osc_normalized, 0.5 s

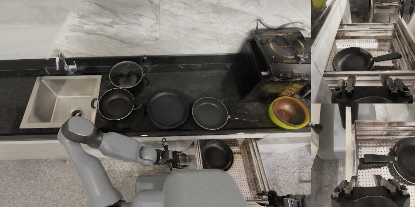R 39 -486 341, 7 42 -91, 100 -2 7, 34. L 241 -124 380, -1 -77 -64, -100 0 1, 51. Camera 74 54 1447, 46 0 -89, -2 -100 -1

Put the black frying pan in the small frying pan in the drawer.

[0.115, -0.016, 0.119, 0.000, -0.035, -0.006, 0.25, 0.000, 0.000, 0.000, 0.000, 0.000, 0.000, -0.18]
